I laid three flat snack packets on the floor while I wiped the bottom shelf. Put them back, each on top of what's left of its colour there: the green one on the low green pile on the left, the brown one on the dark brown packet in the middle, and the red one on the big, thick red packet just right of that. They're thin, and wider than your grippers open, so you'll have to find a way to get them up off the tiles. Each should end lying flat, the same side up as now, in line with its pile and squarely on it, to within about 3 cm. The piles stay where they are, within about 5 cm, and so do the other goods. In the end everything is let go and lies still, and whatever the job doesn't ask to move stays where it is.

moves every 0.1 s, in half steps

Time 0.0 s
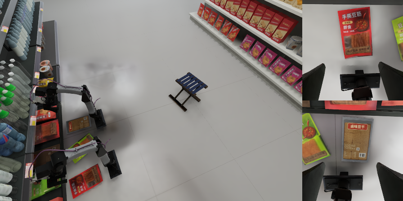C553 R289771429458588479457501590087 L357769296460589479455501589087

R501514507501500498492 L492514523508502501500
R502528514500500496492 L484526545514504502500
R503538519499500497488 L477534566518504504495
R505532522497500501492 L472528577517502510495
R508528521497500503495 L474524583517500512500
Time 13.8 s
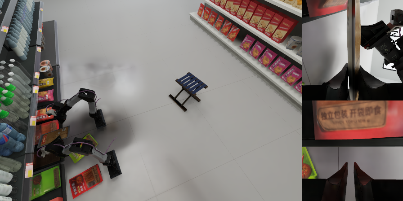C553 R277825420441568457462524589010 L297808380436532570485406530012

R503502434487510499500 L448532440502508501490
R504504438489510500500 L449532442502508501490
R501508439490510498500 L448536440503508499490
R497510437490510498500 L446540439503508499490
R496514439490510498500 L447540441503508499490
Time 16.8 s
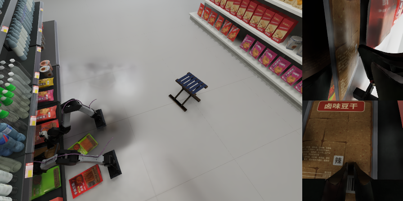C553 R266832363422538450463538585010 L272827343442554561477418552063

R518542499506498492500 L526524417
R517536501506498492500 L530518424
R514514504506498492500 L529506450504506502500
R508490506505498494500 L529498474505506504500
R506474507 L528494491507506503500
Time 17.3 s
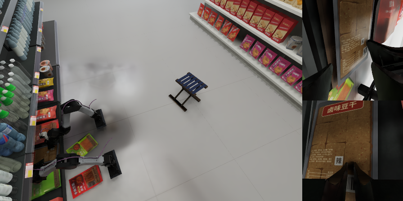C553 R266834362423541451465537586010 L277828331442554560477418552063

R506466507 L531494499508504501500
R502458505 L527486494505502502500
R498456504 L526482492
R495450502496500505500 L522482490503502503500
R492446499495500506500 L521484492
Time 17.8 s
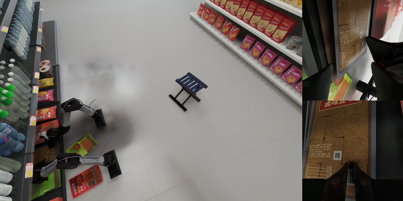C553 R268834364425546452466535587010 L280826331442552562478416550063

R490440498494500508500 L521490492504502502500
R488434497491500509500 L521490492
R486434496491500509500 L518492493
R485434493491500511500 L516492494
R485434493491500511500 L513494495
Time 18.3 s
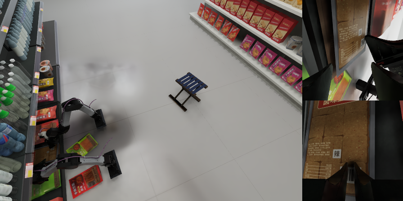C553 R269834364426548453466534588010 L281825331442551563478416549063

R485434493488500512500 L513496495
R484434493488500512500 L513496495
R485436493488500512500 L509496495
R485440495491500511500 L506498496
R486456496494500508500 L504500500
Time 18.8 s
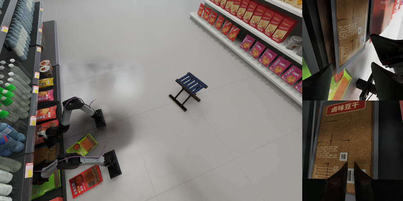C553 R268828363425544450464536586010 L282825330442551563479415549063

R491476496496500505500 L504502502
R496496500
R498502504
R498504504
R498502504
R498502504
R498502504
R498504504
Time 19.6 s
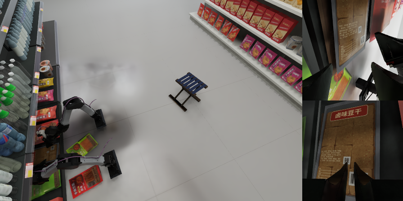C553 R267826363424542450464537586010 L283825330442551564479415549063

hold
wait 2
R515498511502488490500 L520494513492494494491
R529492524503478479500 L541490525482490486491
R543484530499472478511 L556492532476486485487
R551474527496470480511 L561498536473486486491
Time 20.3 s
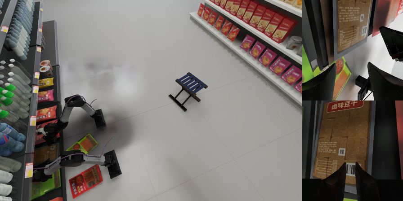C553 R270824368432549446462539584017 L292822334443558558472420553049

R563488526498470479507 L559514535476486485495
R570512529500470476509 L559532529475484482491
R571522532501470474509 L560544522475482482492
R571526532501470474505 L559546520475484482495
R571526532500470476509 L558546517475484482491
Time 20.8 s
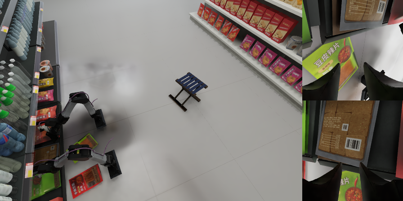C553 R280823375449558436455545577031 L307826341447571546461431561036

R572526530500470476509 L559548515475482482491
R571530532500470476505 L557550515475482482495
R572532530500470476509 L558552513475482482491
R572536530500468476509 L558554513474482484491
R570536529499470478505 L556552512474482484495
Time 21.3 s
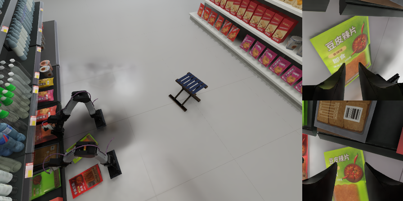C553 R291827382469564430451552570045 L322834346452582532451445567021

R570536529499470478509 L556552512474482484492
R572538530500468476509 L559552511472480483492
R568536528499470478505 L557550510474480484495
R567538528497470477509 L558548513472480483494
R569546531498470475508 L558546513472480485495
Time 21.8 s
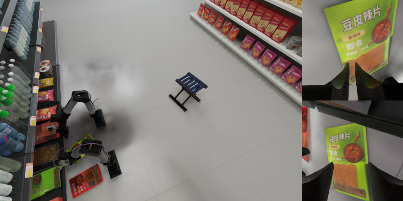C553 R301832389488567427448558562060 L337842352460590519442460571007

R569550531499470473505 L558544513473478486500
R571554532500468471500 L560540514472478485500
R572554530500468471500 L562536519472476485500
R566548529498470475500 L562532519472476485500
R564548529496468474500 L560526522469474486500
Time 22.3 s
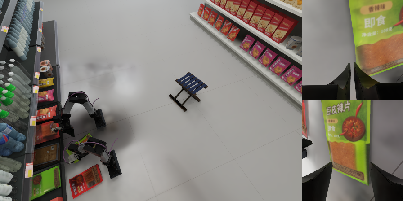C553 R312840396512569429449566556062 L352848360470595504435477573005

R566552529495466472500 L556520527467472485500
R550542520495472478500 L536514518473474492500
R530544507493482492500 L505518509481476503500
R517544497491490500500 L487522505486482507500
R523550497494494495500 L489528506488488503500
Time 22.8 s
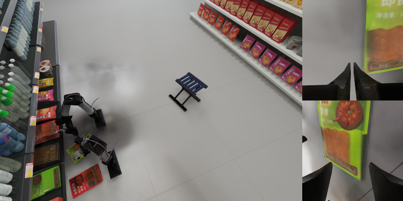C553 R317849399524567430446569548062 L360850365476597492429488569005

R540540505498496486500 L493526501488490501500
R538536504500498485500 L493524497490492502500
R530534500499498488500 L492524494490494502500
R530536500499498487500 L496528489489496500500
R534534502500498485500 L501530487488496497500
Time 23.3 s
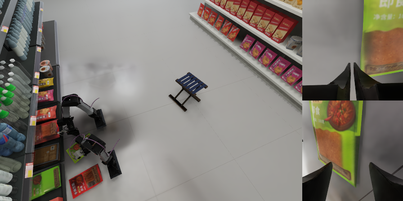C553 R318854399524567430446569547062 L359852367475596492427487567005

R531526503500498485500 L503528488488496497500
R531524503499498487500 L501526487490496498500
R532526501499498487500 L501526487489496500500
R532528501499498487500 L501526487489496500500
R534526502500498485500 L503526488488496497500
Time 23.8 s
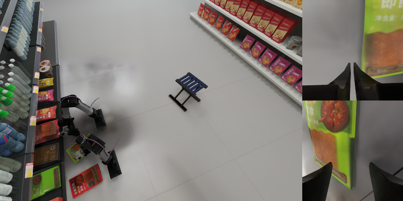C553 R318857399525567430446570547062 L359853367475596492427487567005

R533518504499498487500 L503524488488496497500
R532518506501498487500 L500522489490498498500
R532520506503498488500 L500518489489498500500
R532520506503498488500 L500518489489498500500
R532520508504498486500 L501520487490498498500
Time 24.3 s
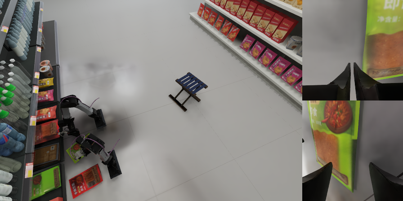C553 R318857398526564428447572545062 L359855366476596490427488567005

R528520510506500487500 L500516489492498499500
R523518512508500493500 L501508494494498499500
R519518515511498494500 L499502497
R518520514511498496500
R513518515511498496500
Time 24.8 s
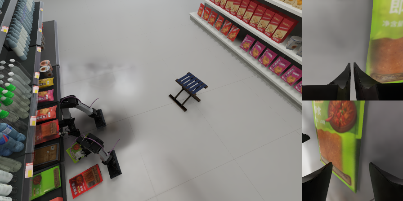C553 R320857398528561426449575543062 L359856365476596487426491567005

R513518515511498496500
R513518515512498499500
R511518514512498499500
R511518516512498499500
R511518516512498499500
R511518514512498499500
R511518514512498499500
R511518516512498499500
R511518516512498499500
R513510510512498499500 L489516510
R516504509512498499500 L478532521
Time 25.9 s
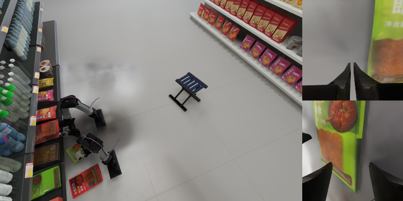C553 R320857398528561426450575543062 L359858365477596486426492567005

R520506505512498499500 L472528525
R522508499511498500500 L470512524
R522508495510498502500 L471500520504498506500
R516508494509498504500 L474496519504498506500
R514508493509500504500 L481496513
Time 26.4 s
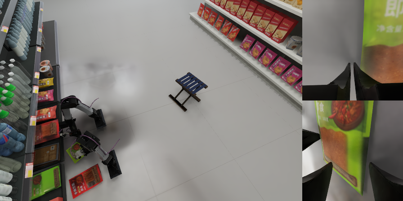C553 R324857396530561427452576544061 L356861368478596486426493567005

R514508493509500504500 L484496511
R516508494509498504500 L489496506
R518506493509498504500 L489496506
R521504492507498503500 L488496508
R521502492508498501500 L486494507
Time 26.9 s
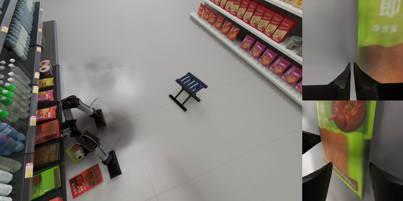C553 R326857394529562427451575544062 L356862369478596486426493567005

R517488497498498490500 L488494508
R512472499486498478500 L488496508
R508460497477500472500 L489496506
R494450484465500476500 L492496503
R500446465464500488500 L501498503
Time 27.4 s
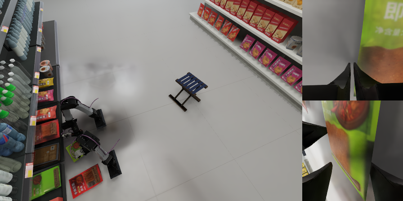C553 R331856396538557427462581544062 L355861369476596486426491567005

R511444450469502497500 L507500503
R521446457475504498489 L511500505
R530442467482504492489 L514500504
R523446473482504492476 L515500500
R520450474483504494482 L518500499
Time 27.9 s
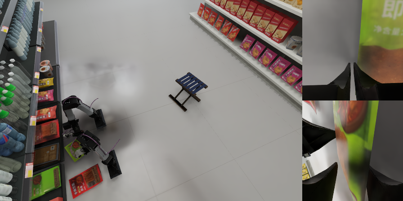C553 R335854393536553423462584540040 L355861371476596487426490567005

R518452475482504496473 L517500497
R513452475485504495482 L517500492
R509454475485502495473 L516500489
R505466480492502499480 L515500491
R499472487495502502487 L520498485
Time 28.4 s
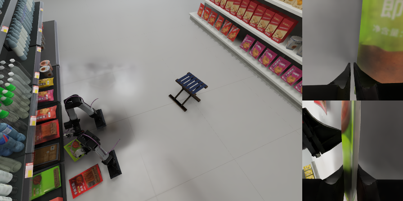C553 R338849391536548420465587536014 L355861371475596487426490567005

R499468488495504502487 L526496481
R499456493492514499487 L537478471
R500442496486522496490 L546462461
R495412498481522489490 L548444456
R490384498475518482490 L545438459
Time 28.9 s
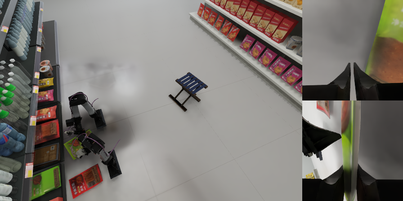C553 R340844393528548417471587541014 L361852367475596487426489566005

R489402491474510489490 L532462468
R489428484475502498490 L521488479
R494448484479498497490 L522508481494504493500
R493454486481498498490 L522512479495502491500
R493456486481498498490 L522510479495502491500
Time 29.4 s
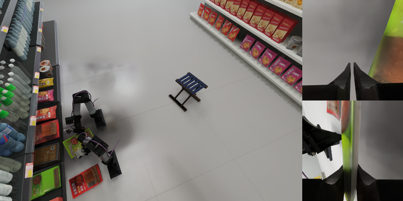C553 R339839393526545414475589539014 L362848366473596488426487566005

R493456486480498500490 L522510479495502491500
R492460488482498501490 L517508486496502494500
R493470490487498501490 L510504493
R494480493491498500490 L503500497
R495490496
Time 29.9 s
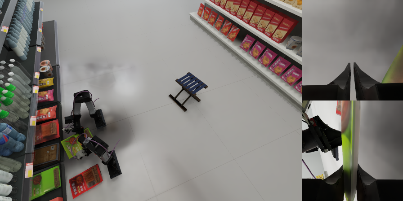C553 R338834391527538411475592532014 L364849364476596486426491567005

R499496497
hold
hold
hold
R495482482500502500490 L490492478501502507500
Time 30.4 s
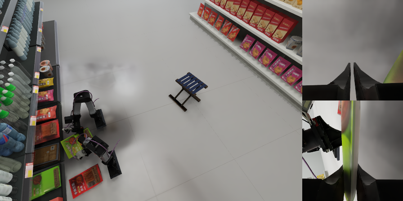C553 R338833391527537411476592531014 L364849364476596486426491567005

R490464465496504498490 L481484454502504516500
R482450446497504497490 L469478436500508520500
R479448438500506491490 L467476431498510519500
R478452436503508488490 L469478431496514514500
R474460431503510488490 L471478432496516514500
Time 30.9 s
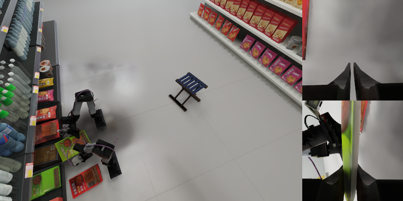C553 R334822380526532409474593525014 L358844349464592487426480565005

R471466428505510489490 L467478433496518514500
R467474426506512487490 L468478435496518514500
R464488425508512488490 L467478437497518512500
R458494422508512488490 L464476438498518514500
R456498421506512492490 L457472439500518515500
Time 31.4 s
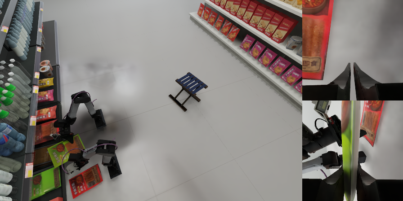C553 R328815365525529408478595524014 L353841333456589487429475566005

R455502419503512493490 L450466440500520520500
R454508416503512493490 L441460441499520522500
R453512418503512493490 L438460442500518520500
R452518417505512494490 L437462439500518520500
R452518417502512495490 L436462438499516522500
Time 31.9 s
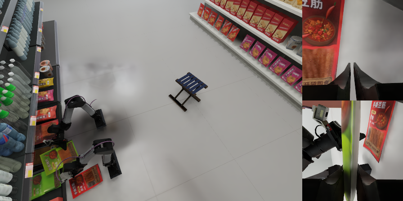C553 R319813350523526406482596522014 L345836319447584489435468569005

R452520415502512496490 L436462438499516522500
R452524417502512495490 L434460438499516522500
R451526414502512495490 L431460434499516522500
R450528416502512496490 L432460437499516522500
R451528414501512498490 L430462436499514522500
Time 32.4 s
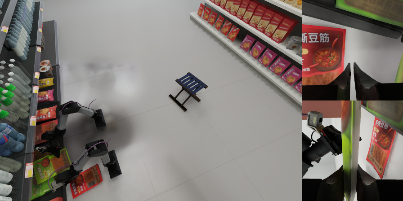C553 R310815334522524405485597521014 L336831305438578491441461571005

R451528414501512498490 L430462436498514523500
R452528415501512498490 L430464436498514523500
R452530415501514498490 L429464438499512522500
R452530415502514496490 L427464437499512522500
R454534416502512496490 L427464437498512523500
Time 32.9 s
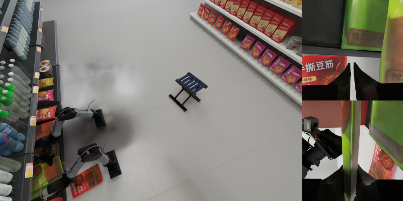C553 R301816318519520404487597518014 L325826291429570493448455573005

R452534415502512495490 L428464435498512523500
R453534413502512495490 L427466437499512522500
R455534414502514495490 L425466438499512522500
R473546438510512502490 L444474459499510517500
R489558460521510507490 L465484480499508513500
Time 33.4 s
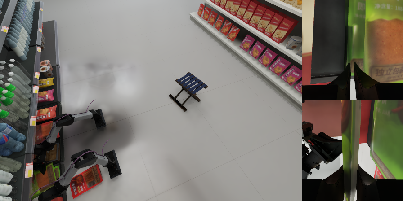C553 R293818305517522404491597520014 L315822280423563495455451575005

R496556474521508512490 L461500518499506508500
R495548476514508517490 L447512540499506506500
R495546478512508518490 L441530563
R495544482511508516490 L458538556505502498500
R494542484508506512514 L471560546507498494500
